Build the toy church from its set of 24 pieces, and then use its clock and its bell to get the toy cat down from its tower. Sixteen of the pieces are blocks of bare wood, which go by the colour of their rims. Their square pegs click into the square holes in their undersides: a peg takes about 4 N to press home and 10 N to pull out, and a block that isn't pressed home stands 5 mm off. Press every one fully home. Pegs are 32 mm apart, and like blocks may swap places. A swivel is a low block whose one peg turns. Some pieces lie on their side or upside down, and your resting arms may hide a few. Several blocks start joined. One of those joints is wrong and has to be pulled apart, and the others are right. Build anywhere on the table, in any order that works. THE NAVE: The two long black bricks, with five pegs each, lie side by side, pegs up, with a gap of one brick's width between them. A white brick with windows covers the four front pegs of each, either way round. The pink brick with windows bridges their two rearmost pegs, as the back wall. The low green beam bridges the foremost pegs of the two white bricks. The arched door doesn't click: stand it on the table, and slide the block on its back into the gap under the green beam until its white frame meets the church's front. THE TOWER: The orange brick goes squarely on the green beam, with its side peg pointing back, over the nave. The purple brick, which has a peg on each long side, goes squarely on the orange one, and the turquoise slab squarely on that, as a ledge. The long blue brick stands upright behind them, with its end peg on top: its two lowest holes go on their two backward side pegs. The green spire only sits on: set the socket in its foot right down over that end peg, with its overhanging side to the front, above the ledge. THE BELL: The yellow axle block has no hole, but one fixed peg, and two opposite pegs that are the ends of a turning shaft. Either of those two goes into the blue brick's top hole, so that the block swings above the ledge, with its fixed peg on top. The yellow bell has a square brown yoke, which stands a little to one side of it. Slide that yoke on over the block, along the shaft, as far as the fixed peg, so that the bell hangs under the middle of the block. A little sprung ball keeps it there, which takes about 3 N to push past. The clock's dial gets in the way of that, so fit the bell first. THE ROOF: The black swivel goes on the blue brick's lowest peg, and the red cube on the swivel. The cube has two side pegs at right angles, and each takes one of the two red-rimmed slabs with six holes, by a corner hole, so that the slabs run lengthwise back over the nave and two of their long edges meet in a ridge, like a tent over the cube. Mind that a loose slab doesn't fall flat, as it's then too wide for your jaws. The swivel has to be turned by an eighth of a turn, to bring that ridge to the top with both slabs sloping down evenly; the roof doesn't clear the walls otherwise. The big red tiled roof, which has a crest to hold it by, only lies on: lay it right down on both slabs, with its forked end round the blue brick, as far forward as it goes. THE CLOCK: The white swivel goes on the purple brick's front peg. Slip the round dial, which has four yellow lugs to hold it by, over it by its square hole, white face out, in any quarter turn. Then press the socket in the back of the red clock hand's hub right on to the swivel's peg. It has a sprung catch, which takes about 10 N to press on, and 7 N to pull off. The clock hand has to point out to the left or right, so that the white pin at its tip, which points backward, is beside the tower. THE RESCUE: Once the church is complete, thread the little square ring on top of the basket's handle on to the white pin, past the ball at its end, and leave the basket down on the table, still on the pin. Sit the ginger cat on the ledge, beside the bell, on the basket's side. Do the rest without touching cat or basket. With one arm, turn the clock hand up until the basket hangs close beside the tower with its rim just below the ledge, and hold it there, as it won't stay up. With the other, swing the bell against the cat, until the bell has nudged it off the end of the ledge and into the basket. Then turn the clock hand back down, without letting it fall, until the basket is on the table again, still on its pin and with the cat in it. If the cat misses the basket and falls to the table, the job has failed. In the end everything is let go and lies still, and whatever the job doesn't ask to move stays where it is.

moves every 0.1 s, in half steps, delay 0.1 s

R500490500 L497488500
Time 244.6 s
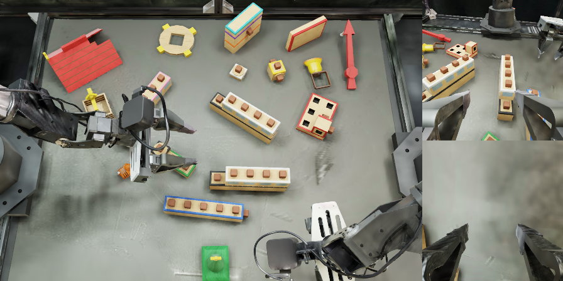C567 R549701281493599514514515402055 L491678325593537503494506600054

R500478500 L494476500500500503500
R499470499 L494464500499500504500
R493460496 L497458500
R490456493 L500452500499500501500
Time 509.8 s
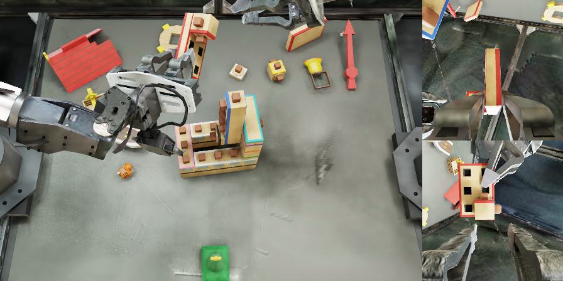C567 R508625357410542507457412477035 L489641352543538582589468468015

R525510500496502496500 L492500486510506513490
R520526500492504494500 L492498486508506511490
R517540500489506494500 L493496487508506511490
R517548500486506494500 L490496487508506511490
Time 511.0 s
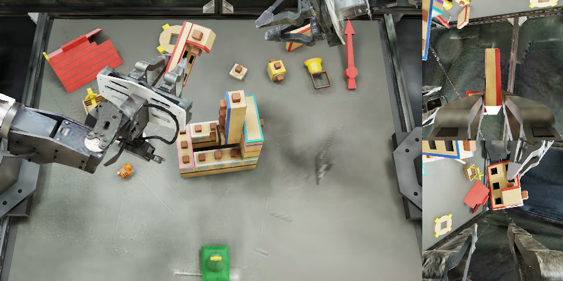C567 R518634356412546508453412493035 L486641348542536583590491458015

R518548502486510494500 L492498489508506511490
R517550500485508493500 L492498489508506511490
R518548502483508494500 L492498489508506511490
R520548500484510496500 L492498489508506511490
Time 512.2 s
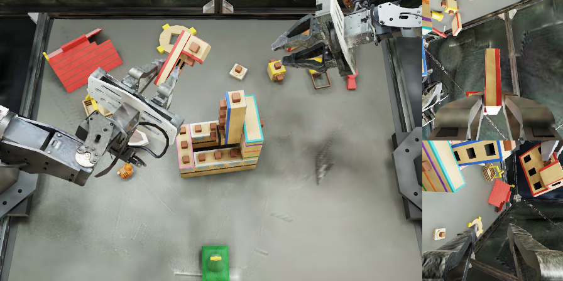C567 R526649356415551510451415516035 L483642345542533585587512452015

R520542497487508493500 L492496491508506511490
R521548496486510491500 L492498489510506513490
R523550495485510493500 L490498487510506513490
R523550495485510493500 L489496489510506513490
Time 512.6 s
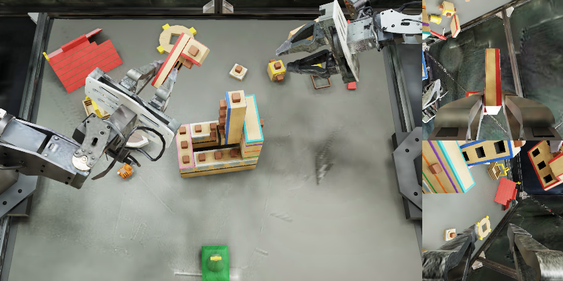C567 R529653355416553511450416523035 L482641344542532585585519451015

R523550495485510493500 L490496487510506513490
R521544496487508493500 L492498491508506511490
R521546496485510493500 L490498490510506513490
R521548493482510493500 L489498489511506514490
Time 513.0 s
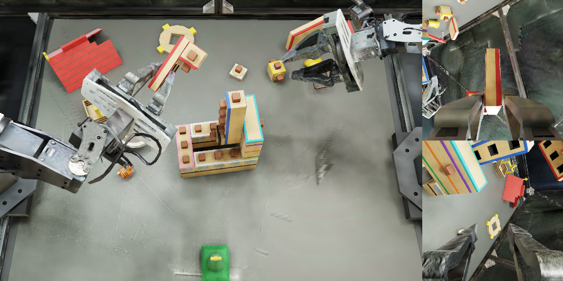C567 R532658354417555512450419531035 L481641343542531585583526450015

R523552492479512493500 L490498487513508516490
R523550492480512494500 L489498489513508516490
R523550492482512493500 L487498490511506517490
R517540495485508493500 L490498490508504511490
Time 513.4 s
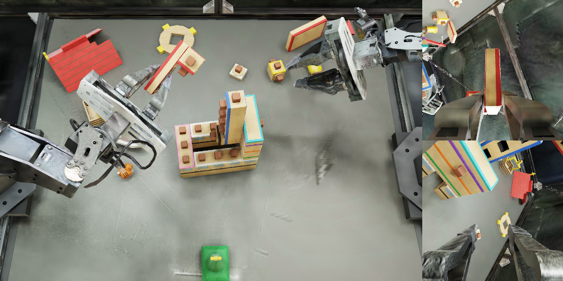C567 R534663353419557511451423541035 L479641342542529586579536450015

R514542492482508493500 L490502487510506513490
R516546487477510494500 L489506486513508519490
R517552483472512494500 L486508486517508523490
R514550486475512491500 L487506487515508519490
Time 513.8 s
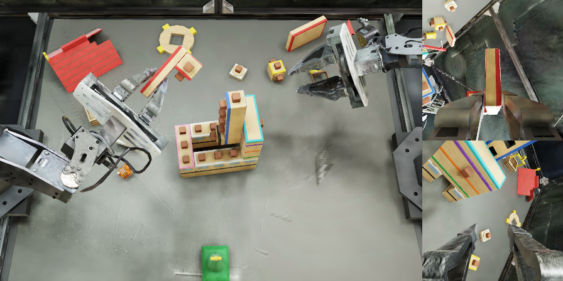C567 R536667352420558510453427550035 L478642341542528587574544450015

R509548483470512493500 L487514484518508521490
R506548477466512494500 L485522484521510527490
R506546477469512494500 L486524483521510527490
R505542476469510494500 L487528484519508526490
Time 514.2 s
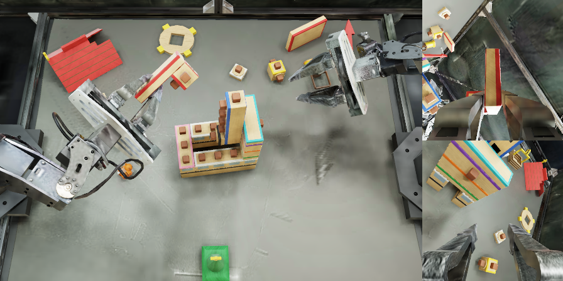C567 R536671351420560508457436563035 L476644339542525587567557452015

R502538476469510494500 L489532486518508524490
R500538475469510494500 L487534484519508526490
R502536476475508494500 L489526489518508521490
R503536477476506493500 L489526489517508520490
